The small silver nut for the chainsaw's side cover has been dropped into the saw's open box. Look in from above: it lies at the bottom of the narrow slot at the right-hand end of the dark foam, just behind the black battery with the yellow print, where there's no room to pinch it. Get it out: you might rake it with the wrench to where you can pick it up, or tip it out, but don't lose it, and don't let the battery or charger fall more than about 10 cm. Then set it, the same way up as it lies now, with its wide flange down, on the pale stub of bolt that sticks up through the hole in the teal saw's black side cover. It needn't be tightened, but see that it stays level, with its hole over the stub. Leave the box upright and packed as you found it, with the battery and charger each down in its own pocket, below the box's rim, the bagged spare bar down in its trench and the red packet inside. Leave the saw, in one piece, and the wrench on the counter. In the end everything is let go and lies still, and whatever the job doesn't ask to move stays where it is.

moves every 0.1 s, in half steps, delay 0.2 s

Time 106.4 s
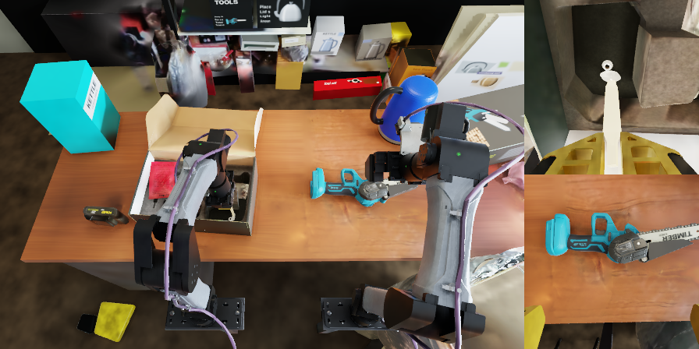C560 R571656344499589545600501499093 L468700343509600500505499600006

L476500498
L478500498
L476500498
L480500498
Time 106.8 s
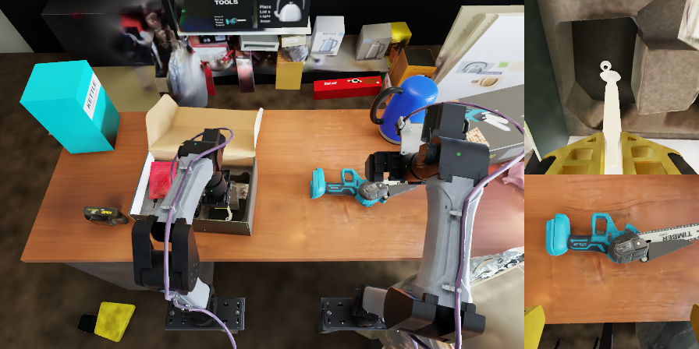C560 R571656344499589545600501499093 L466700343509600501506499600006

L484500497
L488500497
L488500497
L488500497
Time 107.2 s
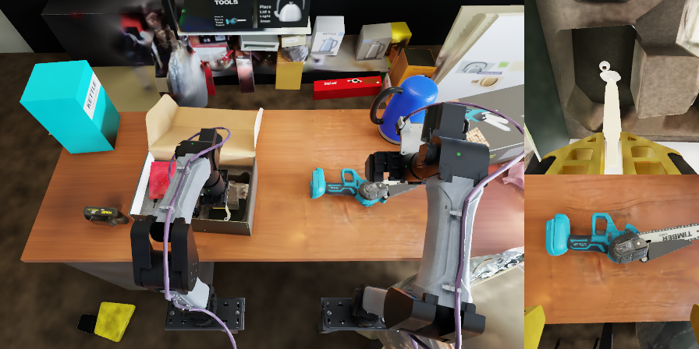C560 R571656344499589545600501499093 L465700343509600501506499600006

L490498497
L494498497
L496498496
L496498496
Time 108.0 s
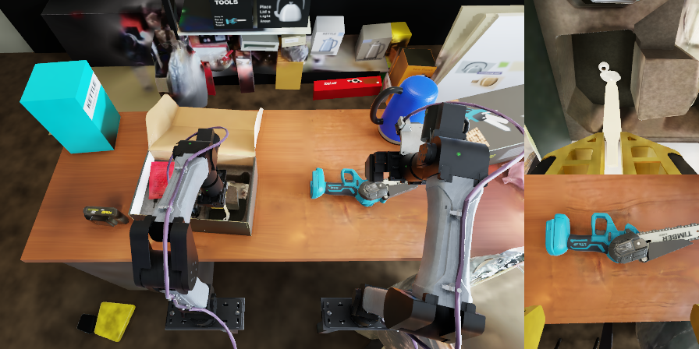C560 R571656344499589545600501499093 L464700343510599500507499600006

hold
hold
hold
hold
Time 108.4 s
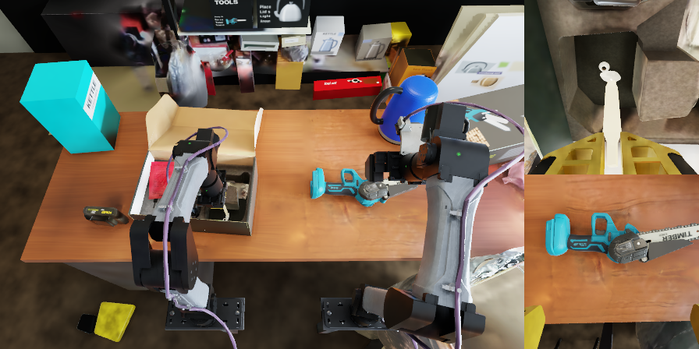C560 R571656344499589545600501499093 L463700343510600500507500600006

hold
L502498504
L502498506
L502498506
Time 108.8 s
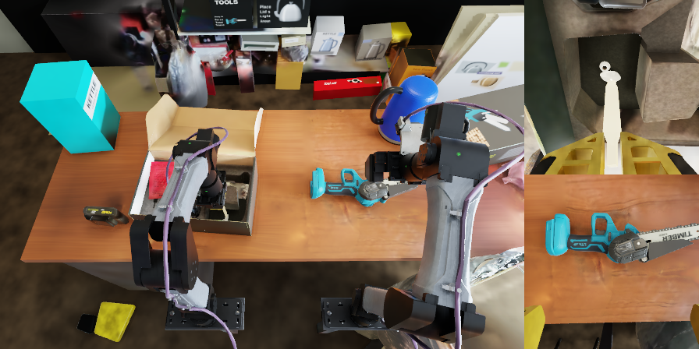C560 R571656344499589545600501499093 L463700342509600499507501600006

L506484505
L512468505
L519444492515540507494
L522430476527578514494
L523412464542610521494
L515392463556624522494
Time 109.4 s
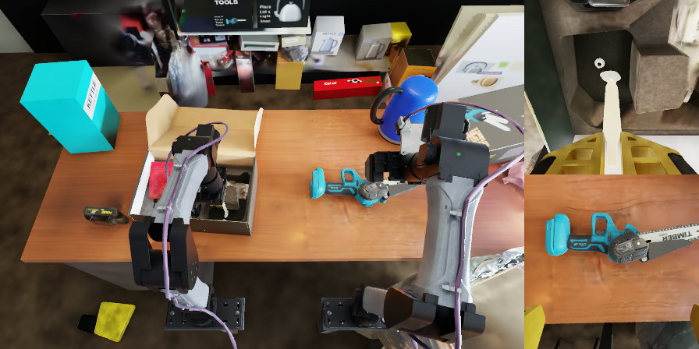C560 R571656344499589545600501499093 L464696343507600501515498599006

L506382475564622525494
L505386490567618529494
L519402508565622537494
L534408523568630543494
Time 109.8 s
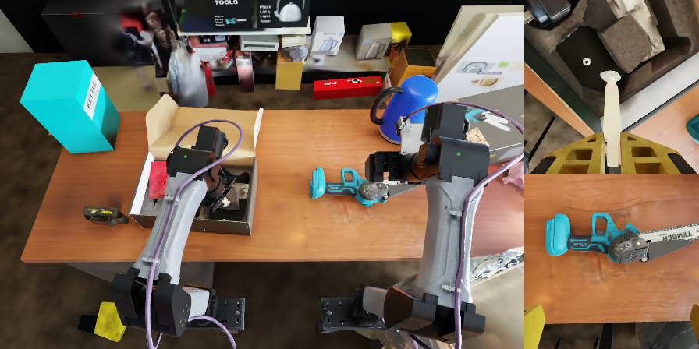C560 R571656344499589545600501499093 L467679339505597525565477573006

L571432536565616531494
L602450546561596515494
L639494531568568517494
L658536513576544520494
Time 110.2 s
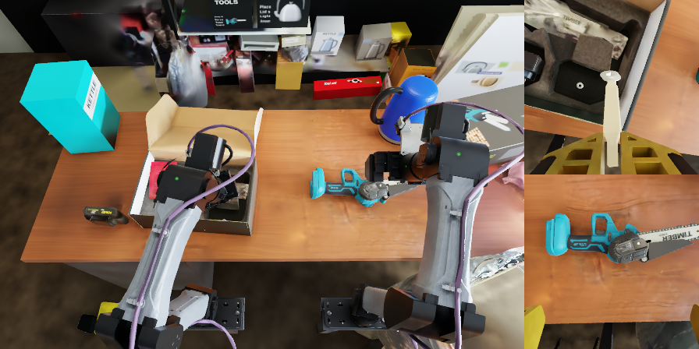C560 R571656344499589545600501499093 L473669337511590543596479519006

L652576496584516525494
L631586505596486518494
L581582530582472499494
L542576547563468483494
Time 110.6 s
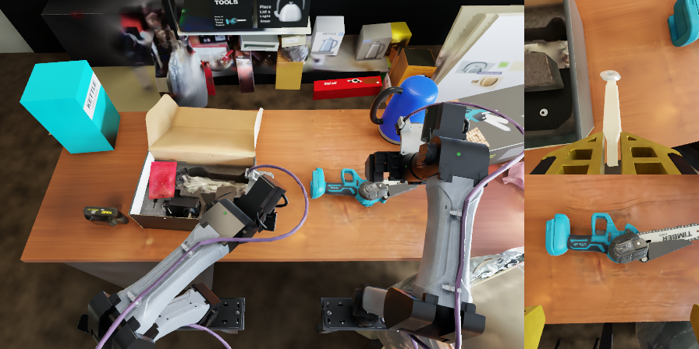C560 R571656344499589545600501499093 L497684330512581557598500479006

L514570553546470470494
L522574542535480467494
L525558532527488468494
L526532526524492470494
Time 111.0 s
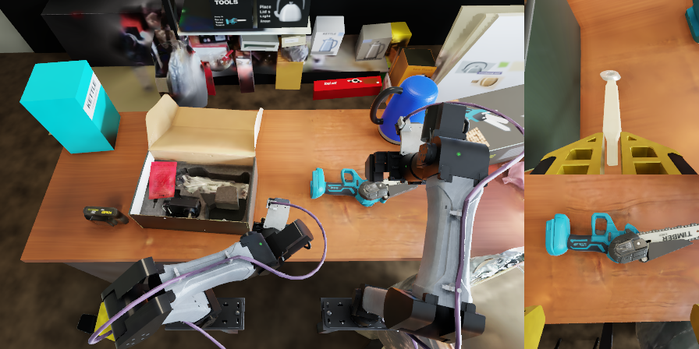C560 R571656344499589545600501499093 L501706331501568574598513487006

L525516510514496471494
L517524493502498478494
L512540479491498483494
L510556469483498487494
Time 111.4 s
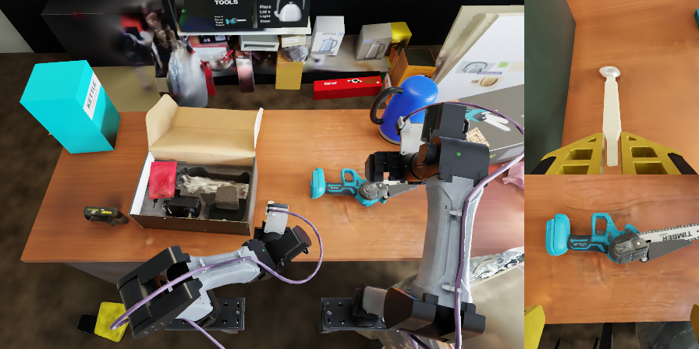C560 R571656344499589545600501499093 L502713333502562578599508491006

L507572463475502490494
L503582460471504492494
L503582460469506492494
L501582460467508495494
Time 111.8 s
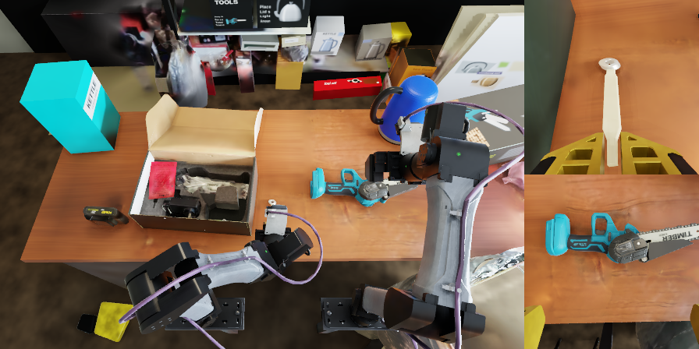C560 R571656344499589545600501499093 L503716333501563578600504496006

L503566462471508494494
L505552465475508492494
L504540470479508492518
L504536472481508492518
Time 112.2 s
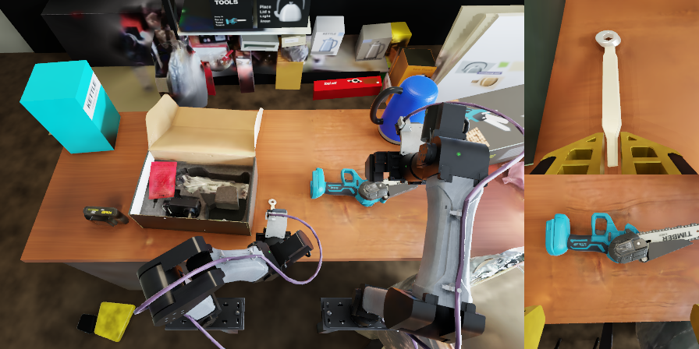C560 R571656344499589545600501499093 L502722331500568574600505495006

L502532474485506493514
L501520484491502493500
L503510494497500492500
L506500500502500494500
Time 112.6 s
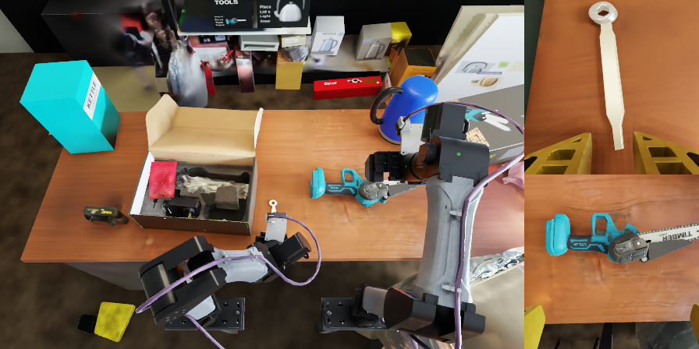C560 R571656344499589545600501499093 L502727328503574567600503492022

L508474501503500494500
L506452500
L506418500504498496506
L506388502504496496506
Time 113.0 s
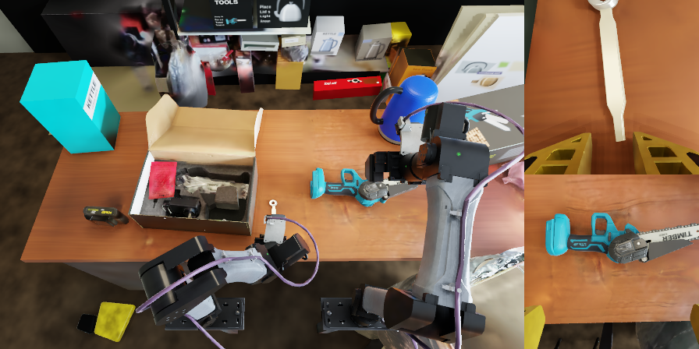C560 R571656344499589545600501499093 L502728326504575566600502492022

L509352513500488494508
L501334518494480495505
R466508499496500502495 L482334520488472495507
R432514498494500504495 L457346518484466497505
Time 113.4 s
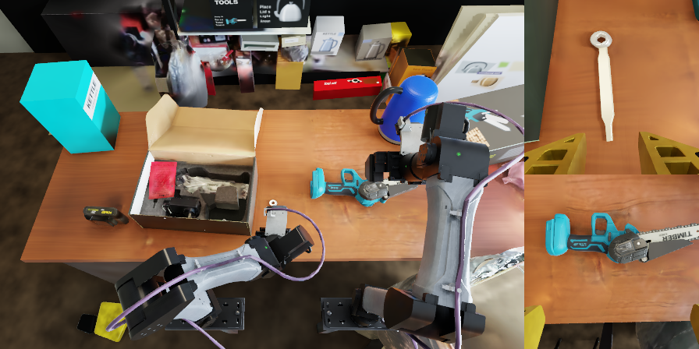C560 R571656344499589545600501499093 L505711328506574567600496495031

R387526493491502507494 L398398508478456496508
R369534489487508507494 L358436502473448494506
R362534487487514507494 L321472495471442490508
R367532491487520507494 L319476495473440484506
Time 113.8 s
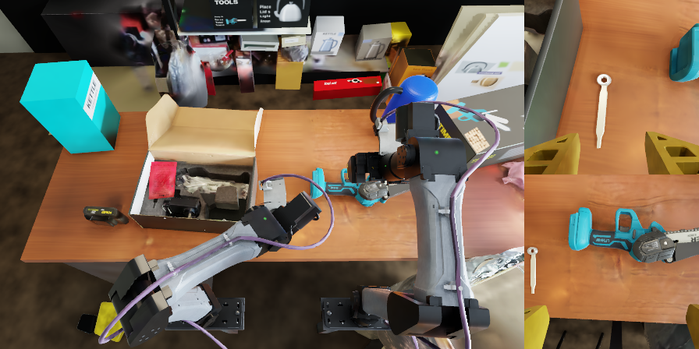C560 R556659344494591541600504506086 L501689335500577563598488514040

R369540497485524507494 L329476496476442478508
R366546505482526505494 L335482495476448476505
R362542507487524507494 L345484497476454478505
R358530512491524509494 L352480500480460478500
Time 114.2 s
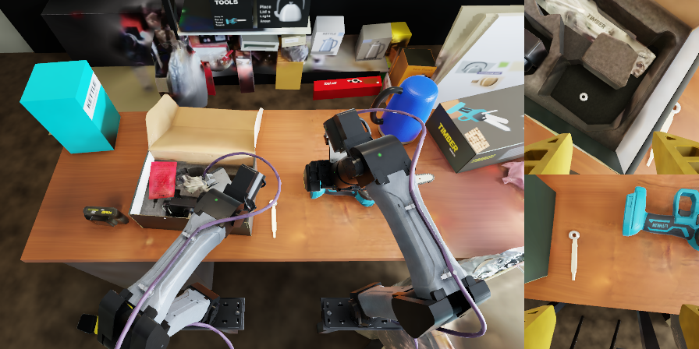C560 R531664340489594532599509508077 L470688337484586548583486554049

R355522514495522510494 L356480504482464477505
R353520514495520510494 L356488506480466478500
R351524512493518511494 L356492508480468478500
R348528510491518511494 L358490510482468477500
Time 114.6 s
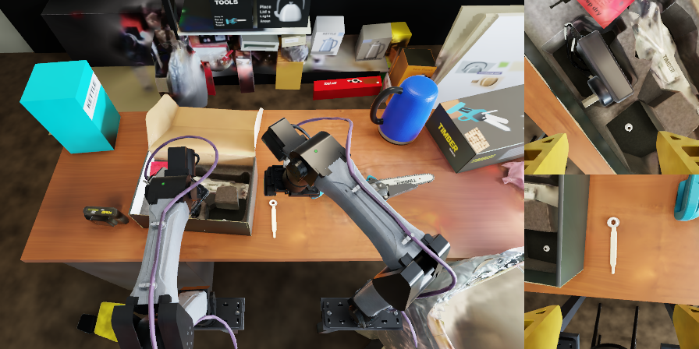C560 R506671339487596523599512504069 L440688338481593532557484581055

R346530507489516511494 L356488506484470479500
R344532501487514511494 L354486502486470479500
R365552495482512503494 L353484498486472481500
R391572489478510496494 L353486494484474481500
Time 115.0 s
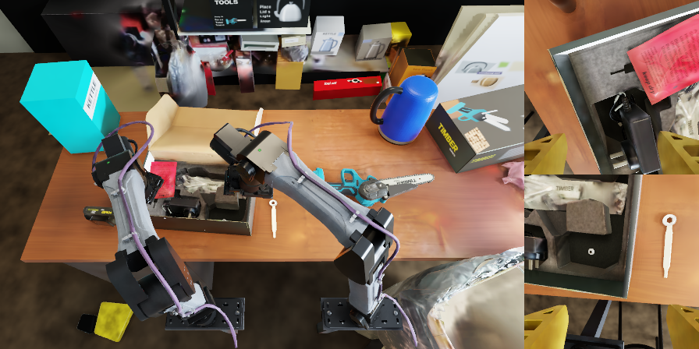C560 R480675340483596521598517501060 L412689341485597518531488594055

R447614484472510478494 L361492491484474481500
R485644485469508466494 L366500487482474479500
R511648483471508464494 L414530483474484480500
R513640485475506466494 L458560479468494479500
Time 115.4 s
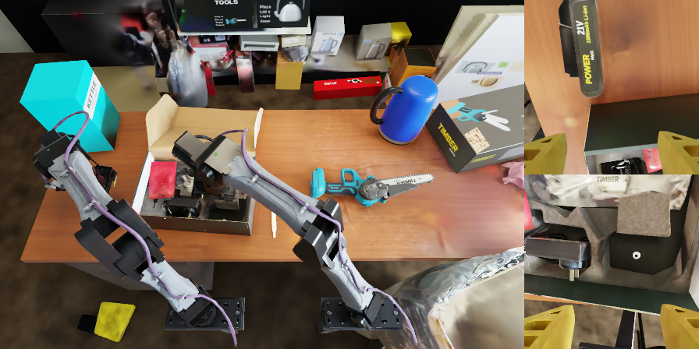C560 R461686342483597515598518497052 L383689343488599510510491599055

R515614485480504474494 L502566474466502479500
R509594489484504479494 L508552477469504485500
R509564489489504485494 L507520481479504494500
R507544491491504489494 L505498486486504499500
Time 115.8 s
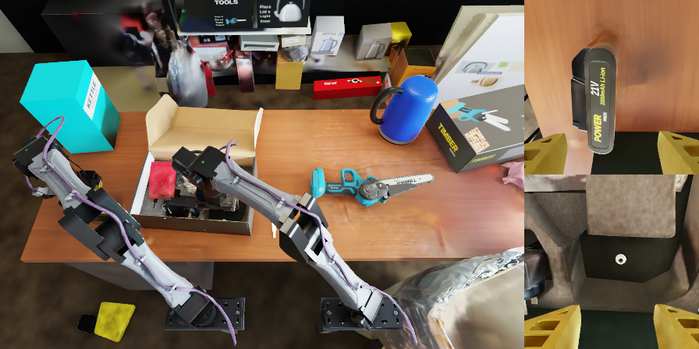C560 R462704341496600505600504495043 L373700342498600499503501600055

R507532489493502491494 L507488487490504501500
R509530489493502491494 L507488487490504499500
R509530489493502491494 L507488489490504499500
R509530489493502491494 L507488489490504499500
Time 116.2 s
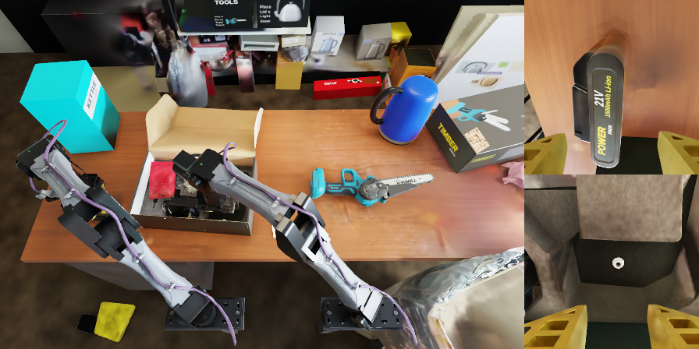C560 R462707341498600504600502494035 L373703342500600496503504600055

R509528489493502491494 L507492491492504499500
R507524491493502493494 L509500491492504499500
R507512491496502494494 L506504496496502498500
R505502494 L502504498
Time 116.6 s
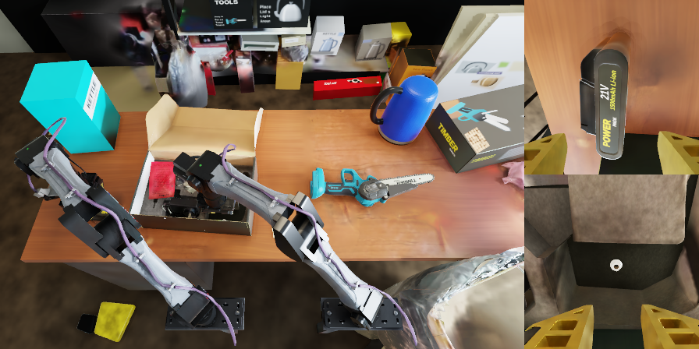C560 R462710340500600502600500493026 L373700341499600493504507600055

R505496494
R506496496
R506496496
R504496498
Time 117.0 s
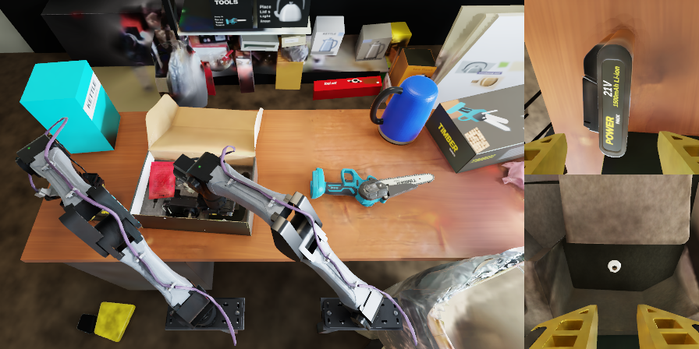C560 R462711340501600501600499493022 L374701340500600492504508600055

R502496498
hold
R500496500
R498496502
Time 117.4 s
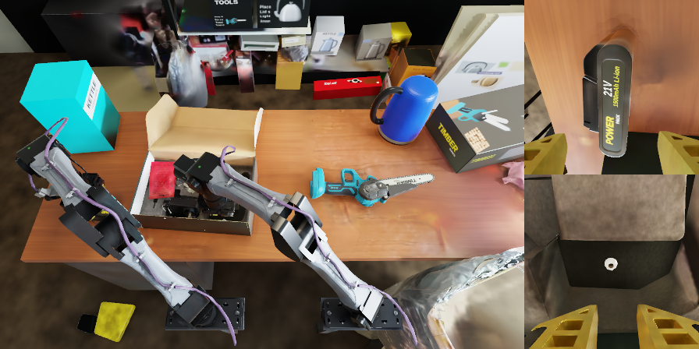C560 R463711339503600500600497493022 L374701340500600492504508600055

R498496502
R498496502
R498496502
R498496502
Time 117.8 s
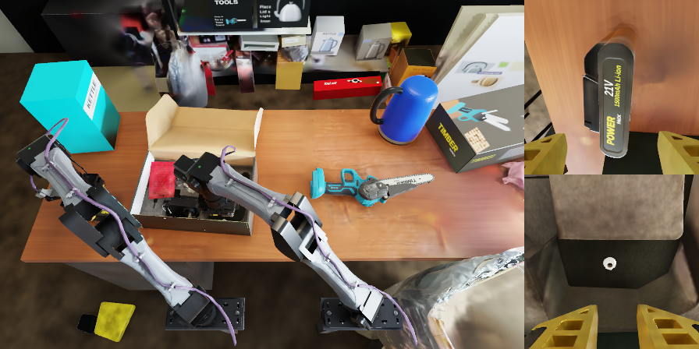C560 R463711339503600500600497493022 L374701340500600491504509600055

R498496502
R498496502
R498496502
R497516506 L500512498500502500500
R493536509 L503524494500504500500
R493554509 L502532496
R495564508 L496524500504504504500
R493562509 L491510507509502507500
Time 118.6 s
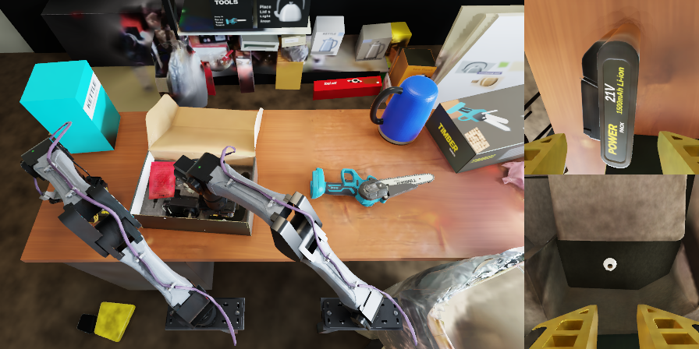C560 R463713339503600500600497493022 L375706339503599489506511599055

R489542511504498506500 L491498509509500507500
R487536513505498508500 L491492509509500507500
R489532511504498506500 L493488509507500507500
R491530511504498506500 L497492506507500507500
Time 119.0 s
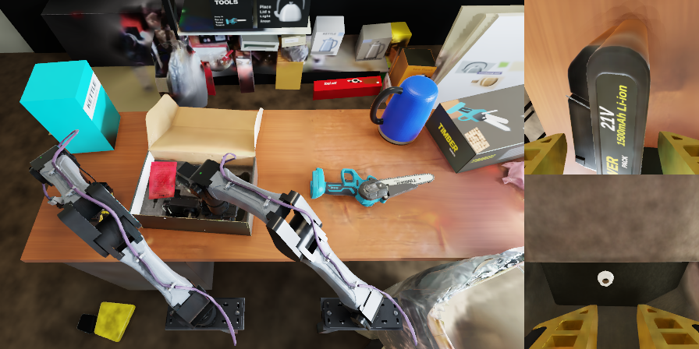C560 R464720339504600499600496493022 L375711339503599489507511599055

R491528511504498506500 L496492504506500505500
R493524509 L494488502506500505500
R493522509 L492484505507500507500
R493524509 L496490504506500505500
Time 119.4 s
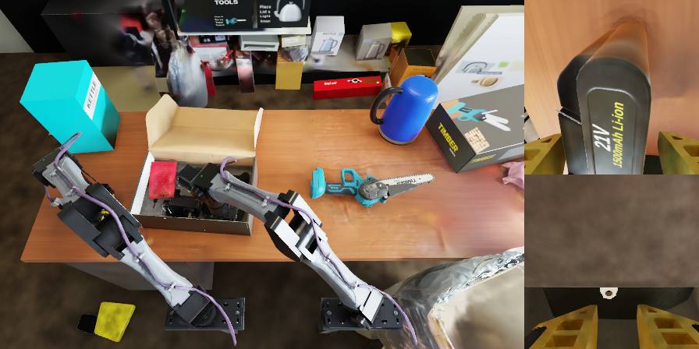C560 R464723339503600500600497493022 L375714339503599489507511599055

R495520506 L496486504504500506500
R497518506 L496482504506500505500
R497516506 L494480504506500505500
R497516506 L496480504504498506500
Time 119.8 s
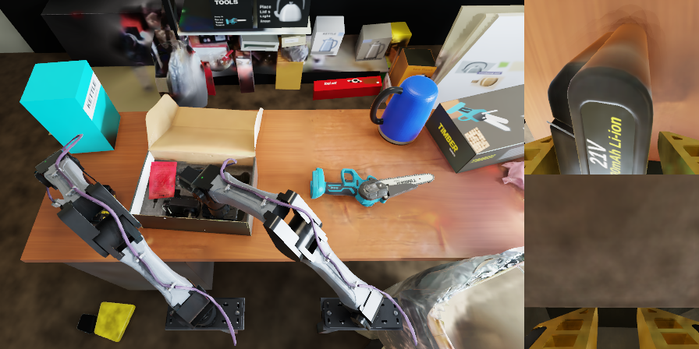C560 R463725339503600500600497493022 L375716339503599489508511599055

R497514506 L496478504504498506500
R497512506 L496476504504498506500
R497512506 L496476502504498506500
R498512506 L496476502504498506500
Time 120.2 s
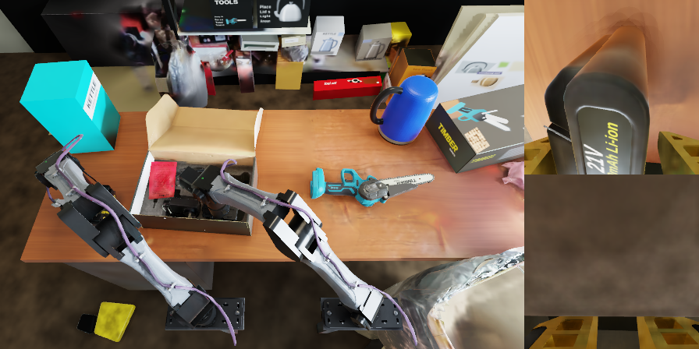C560 R463726339502600500600498493022 L375716339502599489508510599055

R498510504 L496478502504498506500
R498508504 L496478502504498506500
L496478502504498504500
L498484500
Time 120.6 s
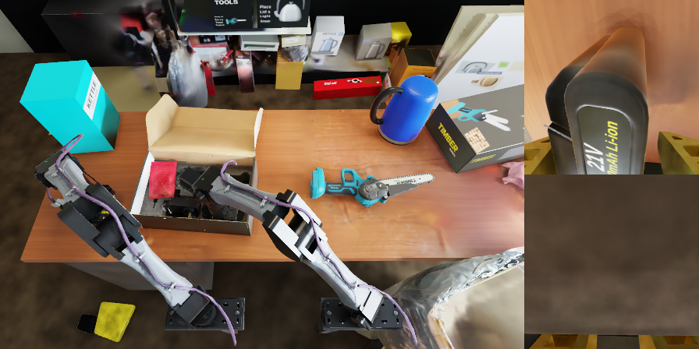C560 R463727340502600501600499493022 L375716339502599490508510599055

L500494500
hold
hold
hold
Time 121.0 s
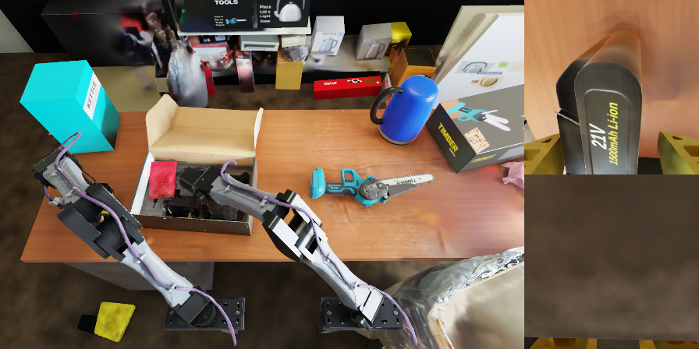C560 R462727340501600501600499493022 L375713340500600491507509599055

R502506498
R502508498
R502514498
R500500500
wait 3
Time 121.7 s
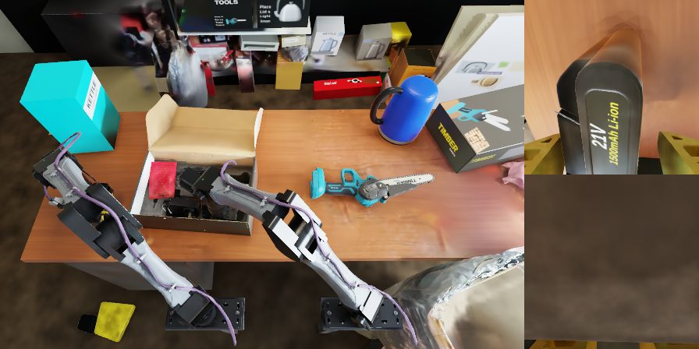C560 R462727340501600502600499494022 L375713340500600491507509599055

hold
R500500498
R500500500500500500495 L500500500500500500473
R500500500500500500495 L500500500500500500473
R500500500500500500494 L500500500500500500485
R500500500500500500494 L500500498498500500495
R500500500500500500494 L500500498498500500495
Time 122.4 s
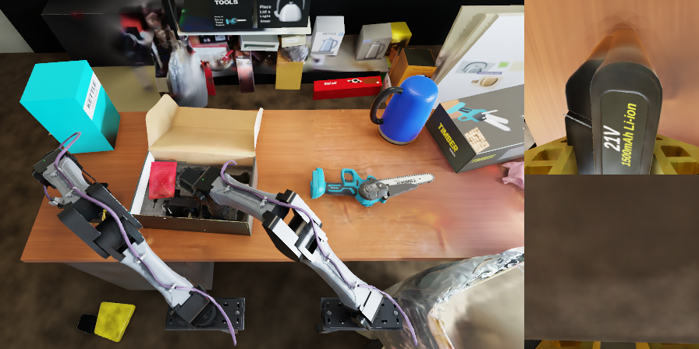C560 R462727340501600502600499494016 L375713340500600492507508599034

R500500500500500500495 L500500498498500500495
R500500500500500500495 L500500498498500500505
R500500500500500500495
R500500500500500500495
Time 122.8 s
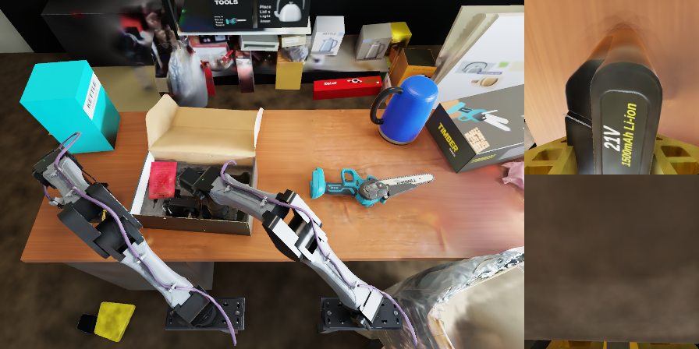C560 R462727340501600502600499494010 L375713340500600492507508599034

R500500500500500500495
R498490500500500500507 L500498498
R494480500 L498494498
R494456500 L498488498
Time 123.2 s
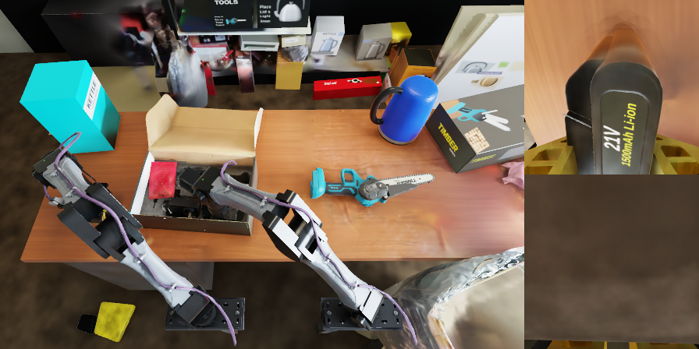C560 R462727340501600502600499494009 L375713340500600492507508599034

R496432500 L498480500
R500410498 L496474500
R505402494 L496472500
R511418491496500494500 L498478498
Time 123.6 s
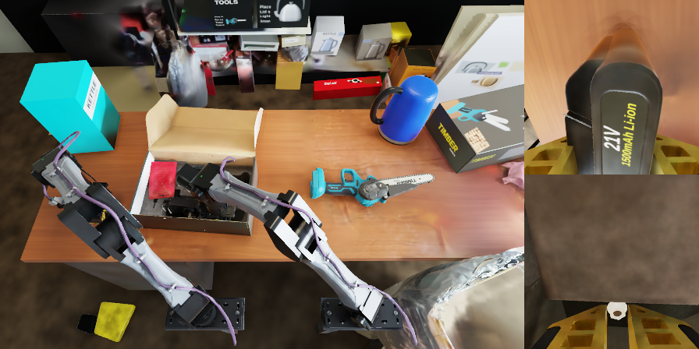C560 R461722341499600503600501494009 L375712340501600491507509599034

R517430487496500494500 L498480498
R523442484496500494500 L500480498
R521446484498500496500 L498478500
R513446489 L498482500
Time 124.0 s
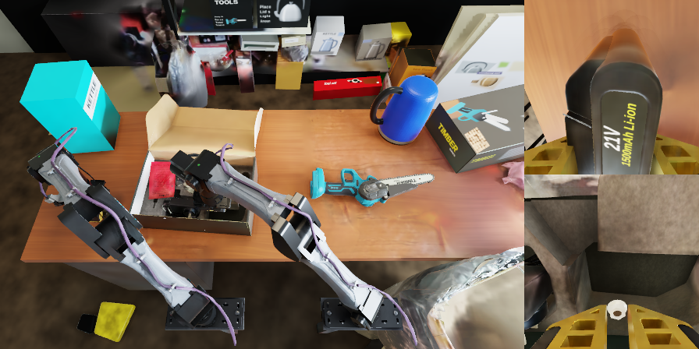C560 R459708342496600505600504494009 L375709340501600491507508599034

R509444491502502504500 L498486500
R507448493 L498490500
R509456491502502504500 L498492500
R507450491502500506500 L496494498
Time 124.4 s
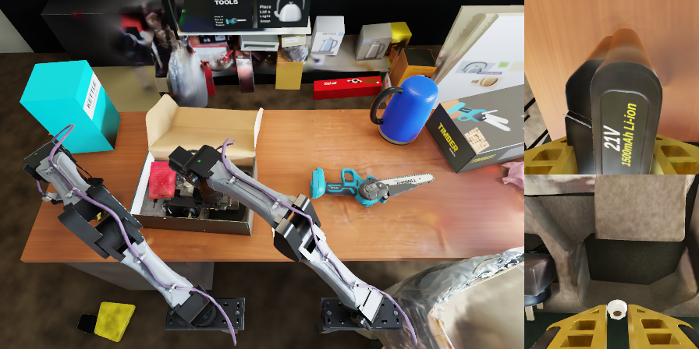C560 R460703342496600505600504494009 L375706340501600492506508599034

R505448494505500508500 L496494500
R505442494505500508500 L496494500
R505436494507500509500 L496494502
R506434496507502509500 L496496500
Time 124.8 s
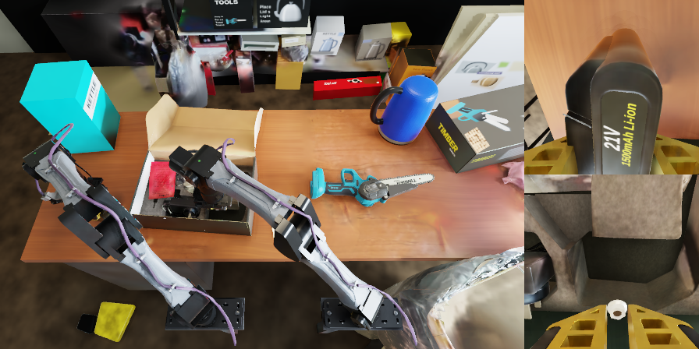C560 R460703341497600505600503494009 L375705340501600491506509599034

R506434496507502509500 L496496500
R504434496507500509500 L494498500
R504436496507500511500 L494500502
R504438496507502511500 L494500502
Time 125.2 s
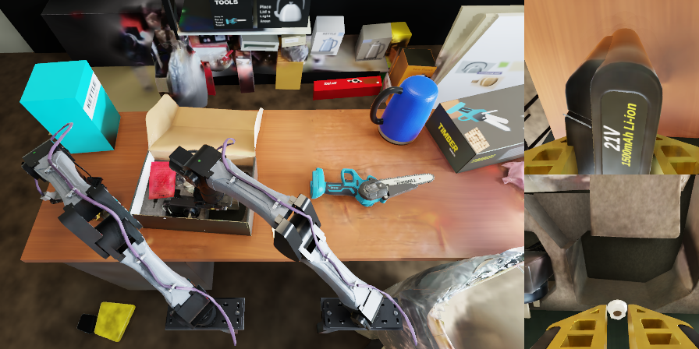C560 R461703341497600504600503494009 L375704340501600491506509599034

R503442494505502510500 L498504500
R504448496505500508500 L498506498
R504466496 L500506498
R502484498 L500506500
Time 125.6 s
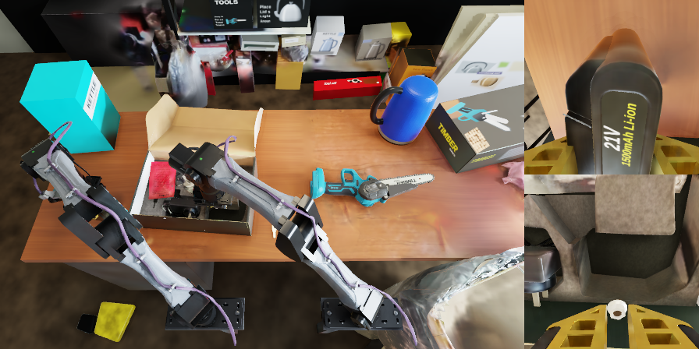C560 R461698341494600506600506494009 L374703340500600492506508599034

R502498498 L500506500
L500506500
L500506500
L500504500
